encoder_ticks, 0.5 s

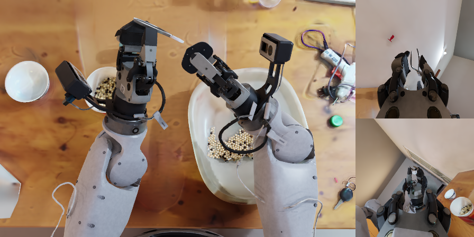R joints -68 -98 93 -74 4 -40 58, 499 -14 332, 46 72 52, 61 17 -78, 38. L joints 75 -98 -76 -80 57 -32 32, 520 64 374, 73 -23 64, -66 -51 56, 23. Camera 279 -4 855, 21 2 -98, 3 -100 -2
1271,929,3106,1201,2093,1593,2705,38,2905,931,1186,1137,2700,1685,2408,23

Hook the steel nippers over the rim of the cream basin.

1282,922,3101,1197,2080,1607,2694,38,2905,929,1188,1138,2699,1685,2407,0
